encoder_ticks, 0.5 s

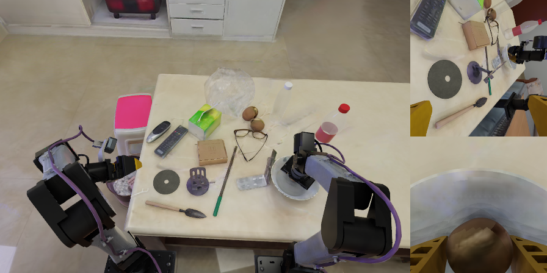R joints -6 91 48 -29 14 35, 310 -297 31, 27 -26 -93, -68 -73 0, 56. L joints 44 95 63 -86 59 58, 249 273 156, 42 -78 -45, -19 -57 80, 92. Camera -88 39 827, 57 1 -82, 4 -100 1
1985,3083,2593,1716,2202,2449,56,2551,3131,2764,1075,2721,2704,92

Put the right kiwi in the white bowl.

1985,3083,2590,1726,2205,2449,53,2551,3131,2764,1075,2721,2704,93
